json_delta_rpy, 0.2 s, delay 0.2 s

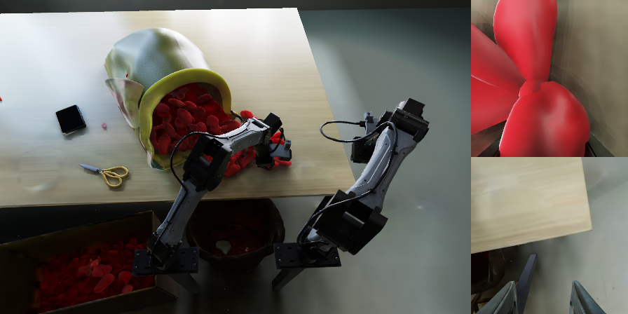R 219 -377 252, 33 -5 -94, -17 -98 0, 38. L 356 -144 16, 2 -30 -95, -99 9 -5, 42. Camera -189 17 898, 55 -3 -83, -4 -100 0

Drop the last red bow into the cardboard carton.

{"right": {"grip": 0.39}, "left": {"position": {"x": -8.1, "y": 10.2, "z": 24.4}, "rotation": {"roll": 0.7, "pitch": 0.4, "yaw": 2.1}, "grip": 0.40}}
